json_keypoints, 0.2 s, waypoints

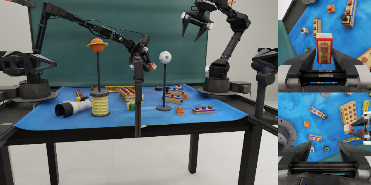R -50 -278 330, 4 34 -94, 18 92 34, 55. L 47 -96 175, 10 -71 -70, -68 46 -57, 31. Camera -979 107 274, 96 -14 -22, -15 -99 0
{"right": {"points": [-55.5, -319.3, 442.8, -57.0, -313.1, 317.2, -43.3, -243.6, 343.1]}, "left": {"points": [34.4, -10.4, 259.0, 29.4, -83.9, 161.0, 64.1, -107.3, 189.9]}}

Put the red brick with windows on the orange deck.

{"right": {"points": [-71.6, -323.5, 447.7, -83.2, -329.2, 322.4, -58.3, -259.2, 340.1]}, "left": {"points": [33.9, -11.5, 250.9, 34.7, -71.3, 144.9, 59.1, -95.0, 166.0]}}
